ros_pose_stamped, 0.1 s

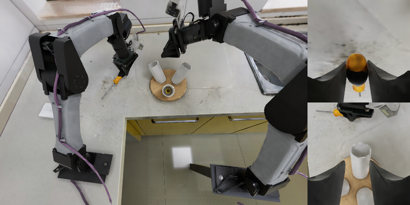R 439 23 186, 9 91 -42, 97 -17 -18, 38. L 434 224 47, 4 -6 -100, -52 -85 3, 32. Camera 47 9 555, 40 8 -91, 10 -99 -5
right_pose: {position: {x: 0.4385, y: 0.0226, z: 0.1859}, orientation: {x: -0.675, y: -0.502, z: -0.363, w: 0.401}}
right_gripper: {position: 0.0382}
left_pose: {position: {x: 0.4342, y: 0.2243, z: 0.0472}, orientation: {x: 0.962, y: -0.270, z: 0.027, w: 0.025}}
left_gripper: {position: 0.0319}

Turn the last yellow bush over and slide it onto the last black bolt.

right_gripper: {position: 0.0384}
left_pose: {position: {x: 0.4293, y: 0.2237, z: 0.0290}, orientation: {x: 0.961, y: -0.278, z: 0.000, w: 0.002}}
left_gripper: {position: 0.0000}
